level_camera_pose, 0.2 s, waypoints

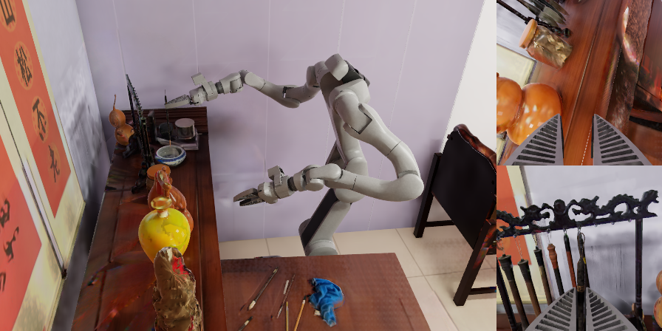R -375 919 1839, -93 22 -30, -27 14 95, 8. L -35 1122 1384, -83 52 22, 56 76 33, 36. Camera 1486, 0 56 83, 100 0 0
R406730710407522470473514595008 L491780596417552522556576533036

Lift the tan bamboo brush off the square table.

R394730717408526469468501595000 L501788586428565524569569523036
